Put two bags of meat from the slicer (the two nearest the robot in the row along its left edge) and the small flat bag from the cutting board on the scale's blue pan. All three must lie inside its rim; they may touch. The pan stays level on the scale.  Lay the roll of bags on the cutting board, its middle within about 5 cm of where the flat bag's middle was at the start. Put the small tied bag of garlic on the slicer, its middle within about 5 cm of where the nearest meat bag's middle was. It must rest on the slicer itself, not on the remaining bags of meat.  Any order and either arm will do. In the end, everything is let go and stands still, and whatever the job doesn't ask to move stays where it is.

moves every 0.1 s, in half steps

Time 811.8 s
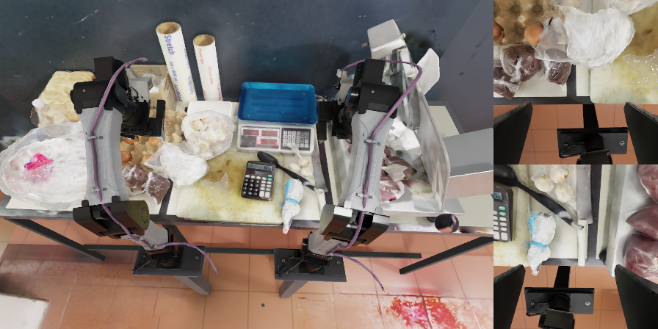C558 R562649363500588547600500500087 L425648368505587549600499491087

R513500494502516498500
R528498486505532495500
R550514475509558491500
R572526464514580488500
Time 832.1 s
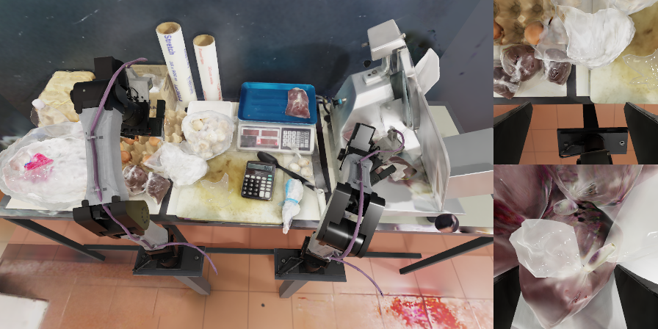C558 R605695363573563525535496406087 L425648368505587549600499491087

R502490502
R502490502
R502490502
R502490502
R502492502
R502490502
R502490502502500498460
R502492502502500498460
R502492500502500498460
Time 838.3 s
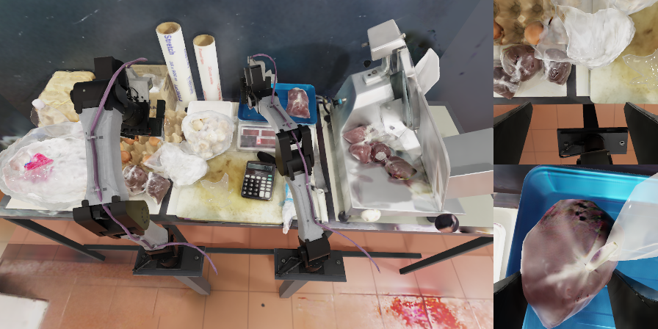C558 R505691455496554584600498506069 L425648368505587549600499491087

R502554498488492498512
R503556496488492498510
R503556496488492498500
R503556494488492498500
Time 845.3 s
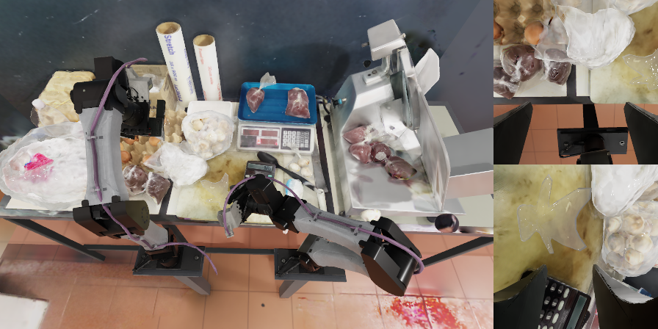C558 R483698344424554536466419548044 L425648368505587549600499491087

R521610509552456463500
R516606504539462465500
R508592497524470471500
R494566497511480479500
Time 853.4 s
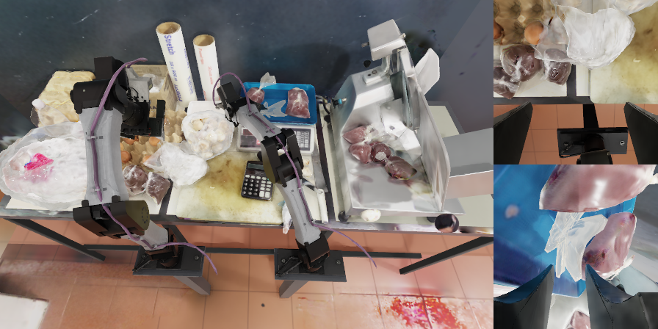C558 R513691433542559569525419554030 L425648368505587549600499491087

R498494500
R498494500
R498494500
R498494500
R498494500
R498494500
R498494500
R498494500
R492474487
R486456474
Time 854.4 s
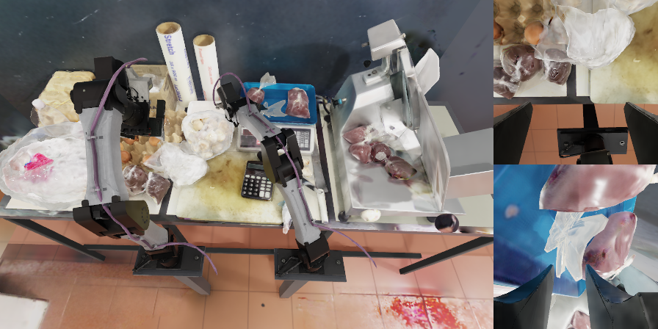C558 R513692432543559568524420554030 L425648368505587549600499491087

R473428448
R454396429507500505500
R462368412512508518509
R482358404516518529509
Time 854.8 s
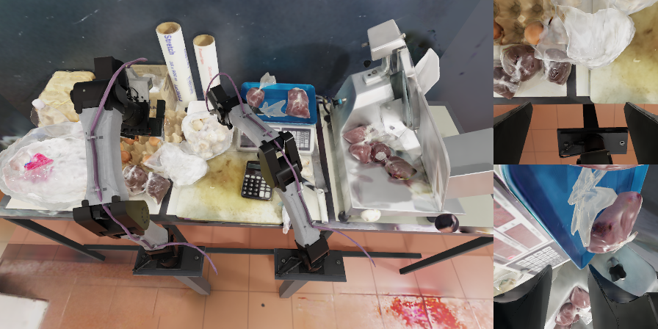C558 R508684419544564563522424561036 L425648368505587549600499491087

R536382406519538549524
R574414406519552565520
R602460396511562576529
R611496389503566579519
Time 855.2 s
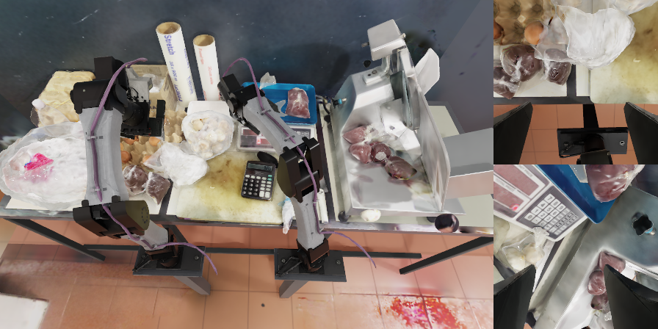C558 R522671402541571557556431545071 L425648368505587549600499491087

R585534377498566581515
R558556367496562582506
R530568361498562585500
R519572359497562587500
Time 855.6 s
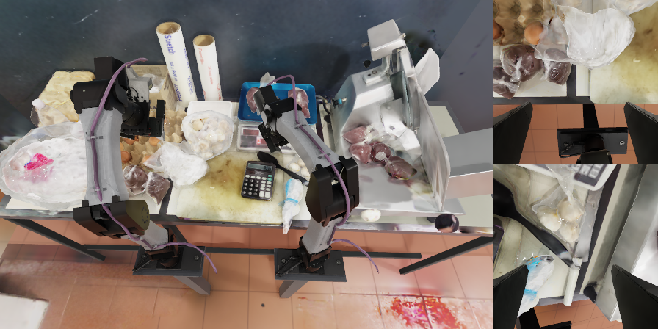C558 R537680379529585543589459520081 L425648368505587549600499491087

R513578358498562585500
R508584360496562584500
R501586383495552574500
R493586406495542562500
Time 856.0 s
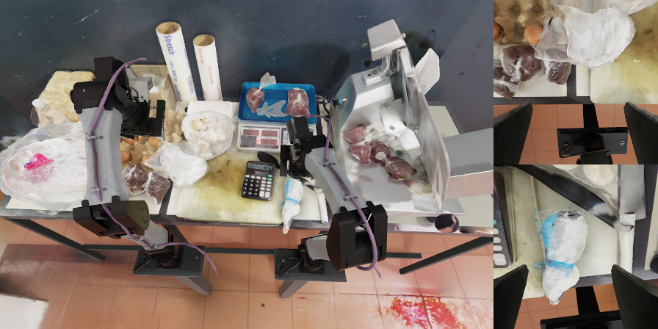C558 R543695357510592537599495488081 L425648368505587549600499491087

R483554447496522542500
R480524473494510527500
R480500497500502516500
R488496500501500510500
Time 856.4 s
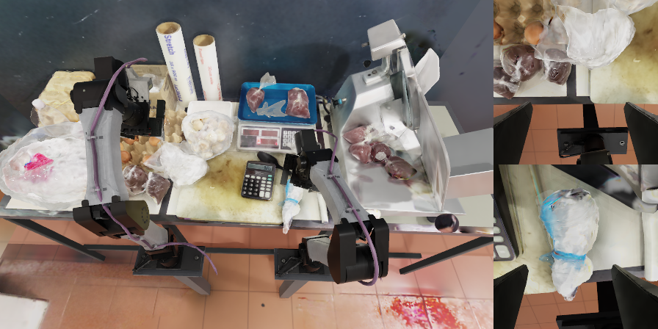C558 R541700352501594535598506481081 L425648368505587549600499491087

R492498499501500508500
R494498499501500506500
R494498499
R496498499
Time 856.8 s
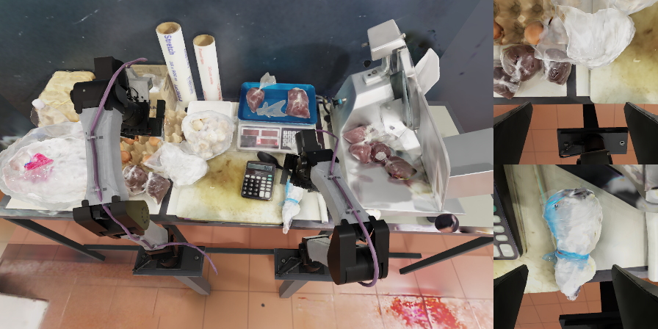C558 R541700352499594535598508480081 L425648368505587549600499491087

hold
hold
hold
hold
R500520498
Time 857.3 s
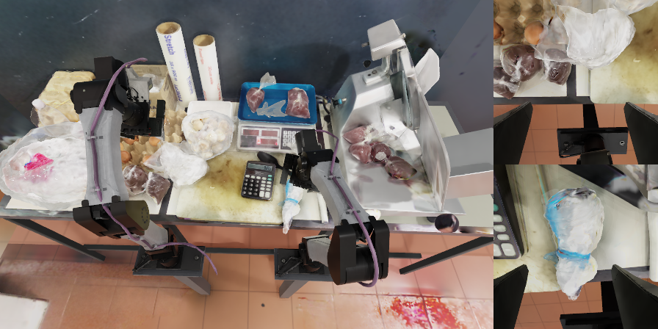C558 R540700352499593536598509480081 L425648368505587549600499491087

R499542496
R500570488
R498584484
R498578488
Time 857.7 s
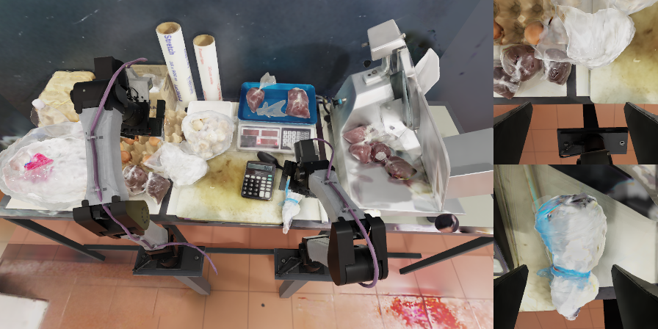C558 R540711352498593538597510480081 L425648368505587549600499491087

R497568492494500499500
R498552498494500499500
R498542498492500499500
R498526498494500499500
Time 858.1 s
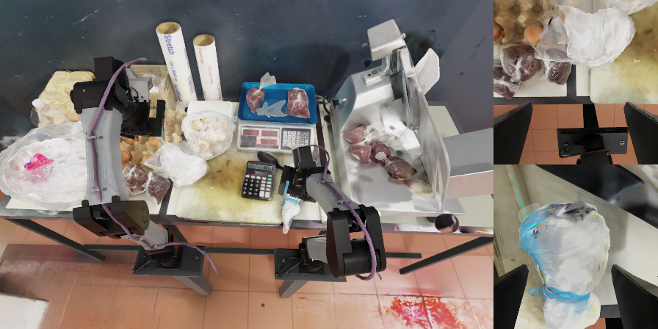C558 R540718352498593537597510479081 L425649368505587549600499491087

R499516496
R497512495
R497510495
R499510496
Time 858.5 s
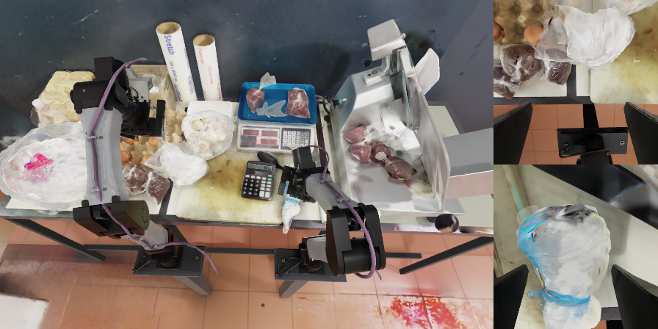C558 R540719352498593537597510479081 L425649368505587549600499491087

R499510496
R499508496
R498504498
R498504498
R498504498
R498504498
R500504498
R500504498
R500504498
R500504498
R500504498
R500504498
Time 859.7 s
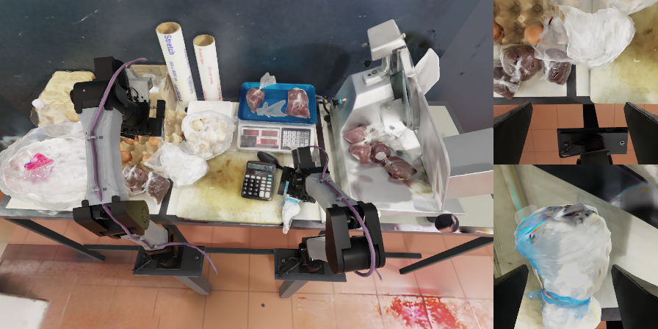C558 R540719352498593536597510479081 L425649368505587549600499491087

R500502498498498500460
R500504498498498500460
R507504495497500495460
R511504494497500493460
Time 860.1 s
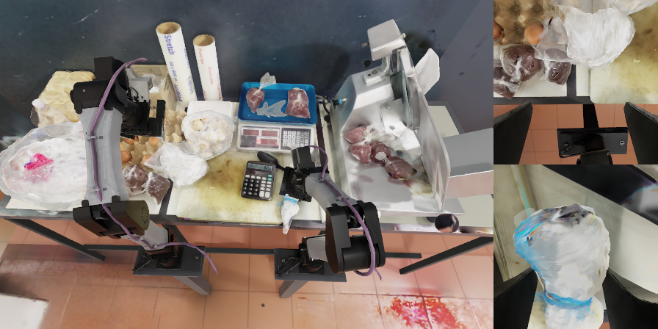C558 R539719352495593537597513480060 L425649368505587549600499491087

R511504494497500493460
R513504494497500493460
R513504494497500493460
R511490494497500493490
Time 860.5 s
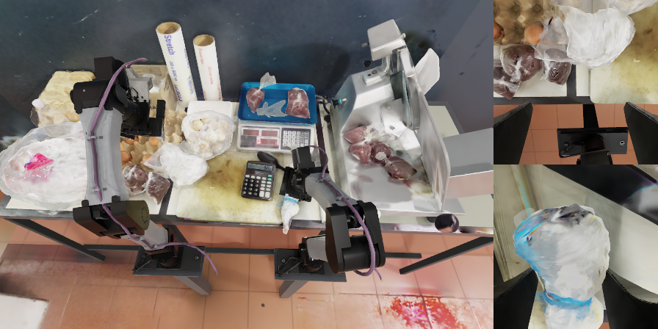C558 R539719352495593537597513480059 L425649368505587549600499491087

R511476494497500493490
R506440499499500494490
R501406510505500495490
R491382533516500500490
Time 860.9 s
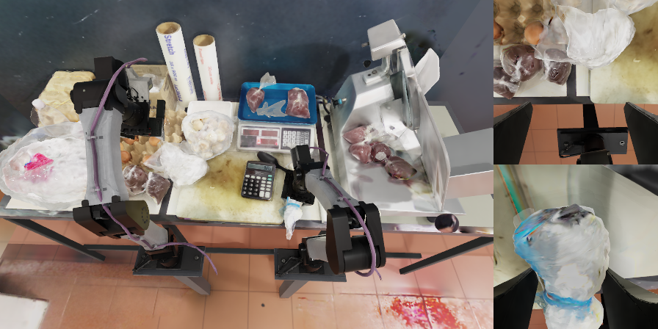C558 R540715346500597525598506479059 L425649368505587549600499491087

R487374549524500503490
R488408539522500503490
R491440531520502505490
R493460521516502504490
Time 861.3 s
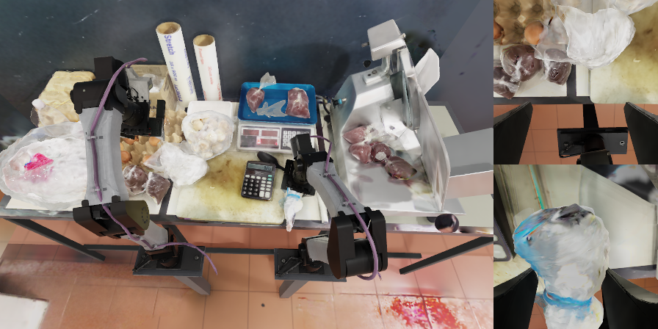C558 R539706349500596529598506480059 L425649368505587549600499491087

R495462520514502504490
R495462520514502504490
R495462521516502504490
R495466520514502504490
R496478512508500503490
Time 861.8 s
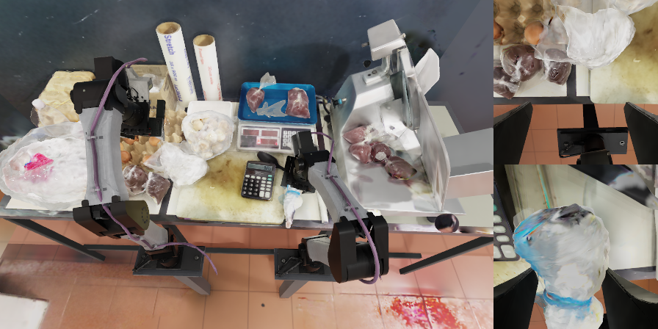C558 R539702352499594534597509479059 L425649368505587549600499491087

R497492506
hold
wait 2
R471494504
R444488510500496500490
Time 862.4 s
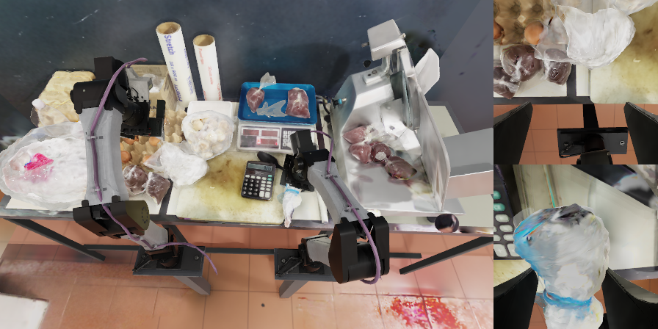C558 R536700352498594535598509481059 L425649368505587549600499491087

R403480524500494500490
R381480529498496498490
R366490533498498498490
R362500532500502498490
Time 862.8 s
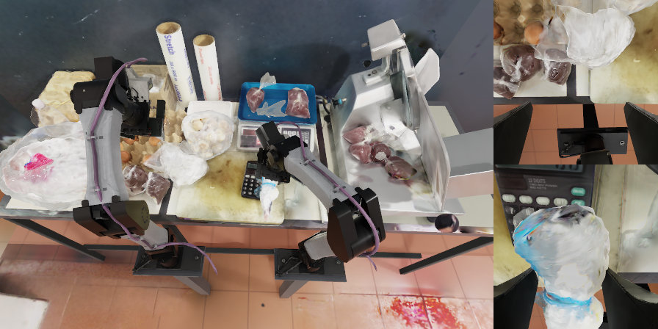C558 R514696357494594535599510491059 L425649368505587549600499491087

R362514530501504496490
R360522530501504496490
R368532529501504496490
R377542528503502496490
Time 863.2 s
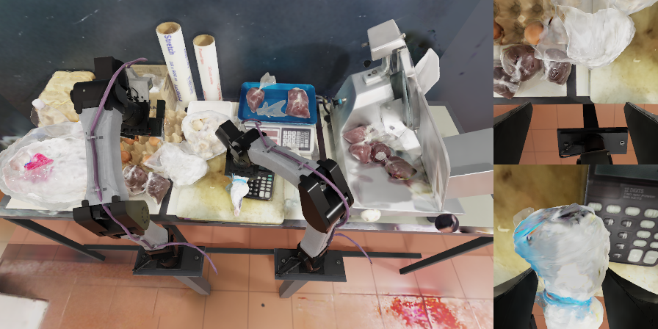C558 R489699361493594533599510495059 L425649368505587549600499491087

R404562520503504496490
R425578517503504496490
R460578510501506494490
R476572509503506494490
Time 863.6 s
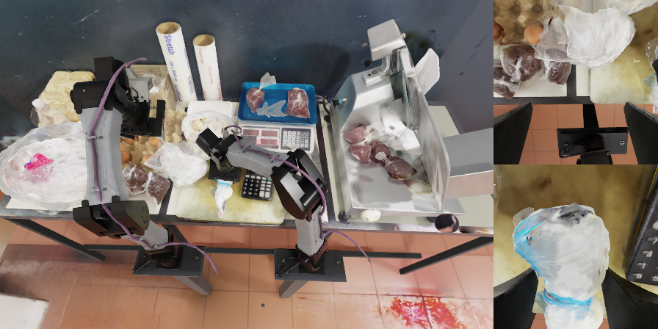C558 R477708362493594533599510495059 L425649368505587549600499491087

R493554505503506496490
R506550499501504494490
R517550492497502490490
R518546490496502487490
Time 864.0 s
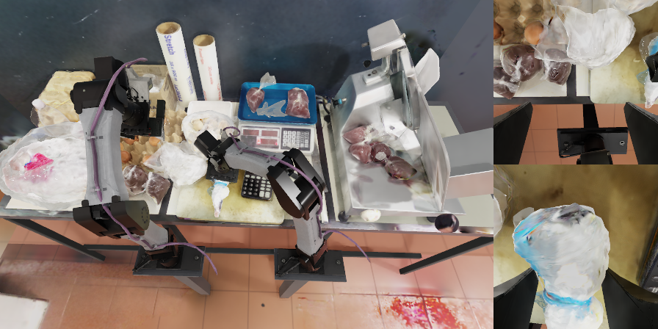C558 R474711364490593536599513494059 L425649368505587549600499491087

R518540490496502489529
R517534492497502490529
R515532492497500490524
R517532492497500490500
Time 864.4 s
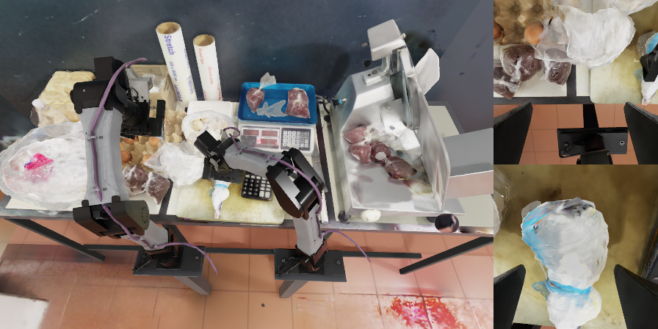C558 R474711364491593536599512493086 L425649368505587549600499491087

R515532492497500490500
R515534492497500490500
R515534492497500490500
R515532492497500492500
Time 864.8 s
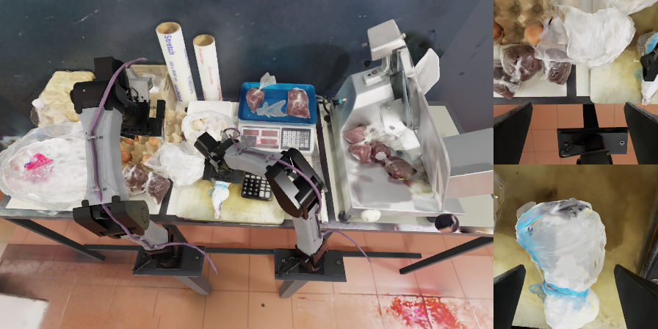C558 R475713364493593536599510493086 L425649368505587549600499491087

R511524492497500493500
R507512497
hold
hold
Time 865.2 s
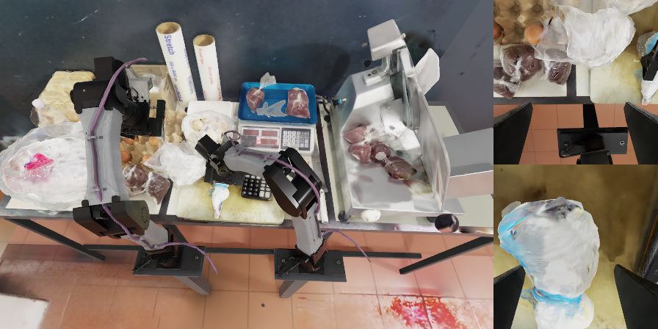C558 R476715363495594535599508493086 L425649368505587549600499491087

hold
hold
R498482498
R496462497
R496418499
